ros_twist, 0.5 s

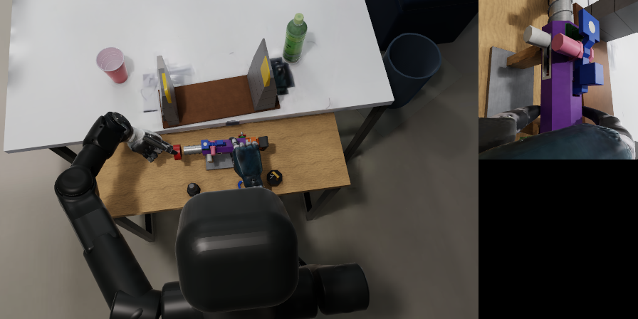R 448 -20 61, 64 49 -59, 69 -1 73, 40, tips -19 92 158, -25 153 172, -25 101 110, -42 106 103, -57 111 98. L 448 152 70, -47 -86 -21, 45 -3 -89, 46, tips 7 88 166, 3 145 183, 26 102 112, 42 102 104, 58 110 101. Camera 7 -12 1219, 32 -2 -95, -11 -99 -1

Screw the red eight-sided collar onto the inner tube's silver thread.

right_twist: {linear: {x: 0.000, y: 0.000, z: 0.000}, angular: {x: 0.00, y: 0.00, z: 0.00}}
right_gripper: {position: 0.000}
right_thumb: {thumb_x: 0.000, thumb_y: 0.000, thumb_z: 0.000}
right_index: {index_x: 0.000, index_y: 0.000, index_z: 0.000}
right_middle: {middle_x: 0.000, middle_y: 0.000, middle_z: 0.000}
right_ring: {ring_x: 0.000, ring_y: 0.000, ring_z: 0.000}
right_little: {little_x: 0.000, little_y: 0.000, little_z: 0.000}
left_twist: {linear: {x: 0.001, y: -0.008, z: -0.002}, angular: {x: 0.01, y: 0.01, z: 0.00}}
left_gripper: {position: 0.000}
left_thumb: {thumb_x: 0.000, thumb_y: 0.000, thumb_z: 0.000}
left_index: {index_x: 0.000, index_y: 0.000, index_z: 0.000}
left_middle: {middle_x: 0.000, middle_y: 0.000, middle_z: 0.000}
left_ring: {ring_x: 0.000, ring_y: 0.000, ring_z: 0.000}
left_little: {little_x: 0.000, little_y: 0.000, little_z: 0.000}
